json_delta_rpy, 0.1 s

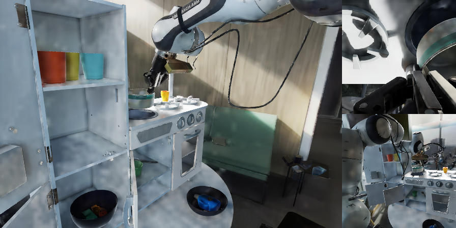R 752 -29 543, 46 6 -89, -12 99 0, 5. Camera 56 490 677, 71 -66 -26, -67 -74 4

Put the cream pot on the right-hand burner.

{"arm": {"position": {"x": -0.5, "y": -10.0, "z": 2.4}, "rotation": {"roll": -0.1, "pitch": -0.1, "yaw": -0.5}, "grip": 0.00}}
